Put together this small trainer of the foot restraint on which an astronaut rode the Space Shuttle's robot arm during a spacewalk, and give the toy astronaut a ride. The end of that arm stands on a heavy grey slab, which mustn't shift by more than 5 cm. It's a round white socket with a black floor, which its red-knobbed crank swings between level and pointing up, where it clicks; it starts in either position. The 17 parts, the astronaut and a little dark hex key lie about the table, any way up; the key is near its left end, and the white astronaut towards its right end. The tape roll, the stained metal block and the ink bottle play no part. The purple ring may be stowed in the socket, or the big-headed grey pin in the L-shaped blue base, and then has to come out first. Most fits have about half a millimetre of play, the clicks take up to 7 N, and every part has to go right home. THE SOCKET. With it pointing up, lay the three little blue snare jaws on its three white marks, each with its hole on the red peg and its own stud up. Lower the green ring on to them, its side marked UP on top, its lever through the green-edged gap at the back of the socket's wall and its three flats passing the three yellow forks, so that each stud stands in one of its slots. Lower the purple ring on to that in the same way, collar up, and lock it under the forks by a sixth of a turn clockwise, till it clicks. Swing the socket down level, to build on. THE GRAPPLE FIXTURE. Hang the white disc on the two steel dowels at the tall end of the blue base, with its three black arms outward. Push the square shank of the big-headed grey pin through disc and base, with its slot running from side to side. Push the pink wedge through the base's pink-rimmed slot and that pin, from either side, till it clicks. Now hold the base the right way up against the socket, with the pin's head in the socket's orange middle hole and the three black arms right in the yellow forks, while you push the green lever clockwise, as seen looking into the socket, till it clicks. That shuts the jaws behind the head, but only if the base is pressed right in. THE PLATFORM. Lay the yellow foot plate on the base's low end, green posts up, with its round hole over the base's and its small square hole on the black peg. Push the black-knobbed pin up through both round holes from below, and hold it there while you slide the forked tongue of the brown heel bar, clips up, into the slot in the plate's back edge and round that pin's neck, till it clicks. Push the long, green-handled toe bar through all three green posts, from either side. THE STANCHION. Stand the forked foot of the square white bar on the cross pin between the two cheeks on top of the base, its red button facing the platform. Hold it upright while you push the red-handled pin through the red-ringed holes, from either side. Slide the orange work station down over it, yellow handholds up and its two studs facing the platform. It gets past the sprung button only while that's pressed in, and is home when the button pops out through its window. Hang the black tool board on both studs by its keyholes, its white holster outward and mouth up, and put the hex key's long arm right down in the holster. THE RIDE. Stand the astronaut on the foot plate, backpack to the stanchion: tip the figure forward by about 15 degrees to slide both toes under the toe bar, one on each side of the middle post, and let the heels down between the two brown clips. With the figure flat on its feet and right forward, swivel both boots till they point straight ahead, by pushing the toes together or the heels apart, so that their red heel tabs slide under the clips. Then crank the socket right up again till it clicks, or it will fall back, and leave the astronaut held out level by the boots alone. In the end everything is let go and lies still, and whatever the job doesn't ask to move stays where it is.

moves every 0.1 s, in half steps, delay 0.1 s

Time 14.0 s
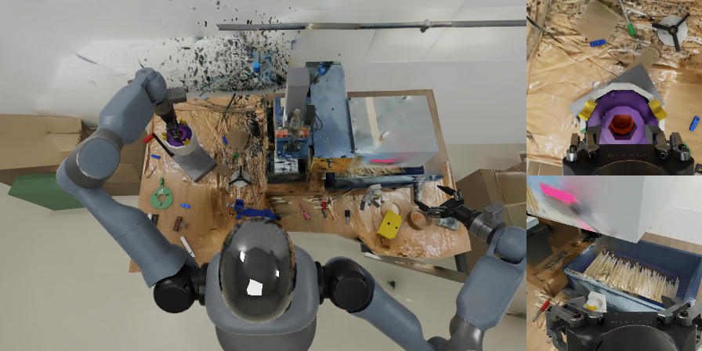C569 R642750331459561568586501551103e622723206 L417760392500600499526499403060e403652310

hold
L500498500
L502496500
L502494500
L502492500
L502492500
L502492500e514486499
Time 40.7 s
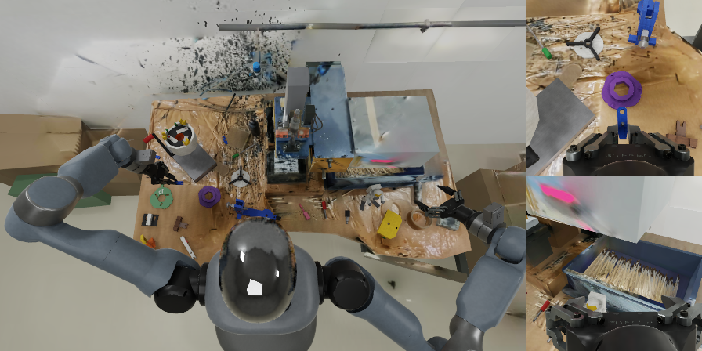C569 R642750331459561568586501551103e622723206 L413776351538592497500497400014e385649285

L503408568504482500490
L503412568504482500490
L502416574504482502490
L500420578502480502490
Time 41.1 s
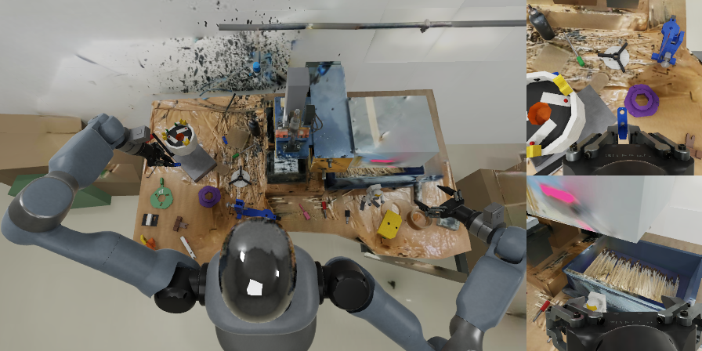C569 R642750331459561568586501551103e622723206 L415761363539592503512498401014e387645283

L501428586502476502490
L501438590502474502490e519502535
L501464568502482500490e510508527
L499484544502490500490
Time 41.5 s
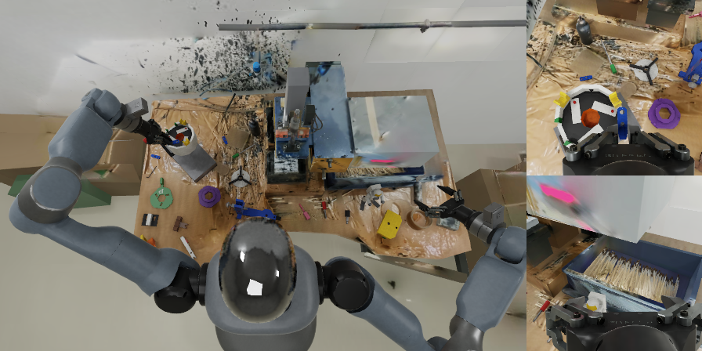C569 R642750331459561568586501551103e622723206 L416746381537592511529500404014e392643289

L498496528498492500490
L502492530500492500490
L500494532500492500490
L500494530500492500490
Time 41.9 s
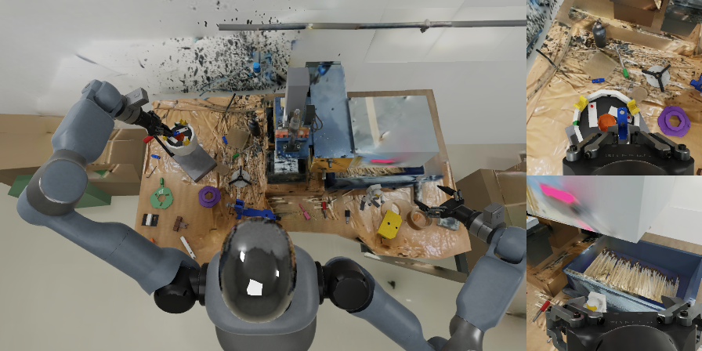C569 R642750331459561568586501551103e622723206 L416745386536592512534499406014e394644292

L500496526500492500490
L500496522500494500490
L499502518500496502490
L501508516500496502490
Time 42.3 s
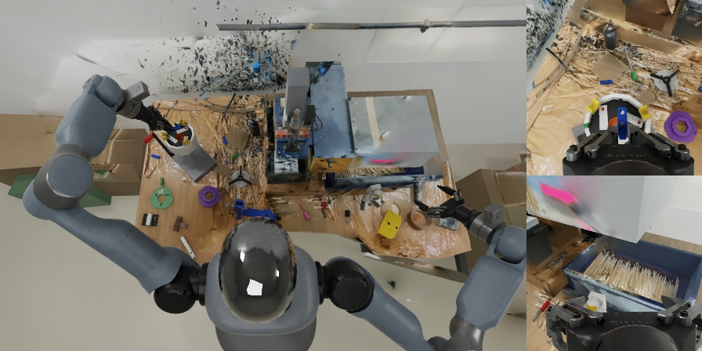C569 R642750331459561568586501551103e622723206 L416745391535593513538499408014e395644296

L501510516500496500490
L501510514500496500490e494512506
L501508512e494510504
L501508510502496500490
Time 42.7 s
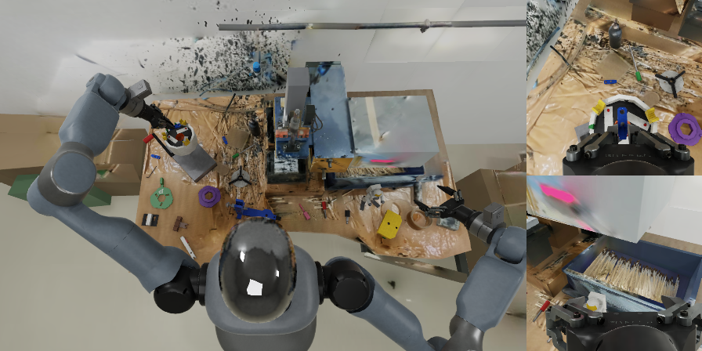C569 R642750331459561568586501551103e622723206 L416746393535593514540499408014e396646297

L499508510
L501508508
L501508508500498500490
L501506508
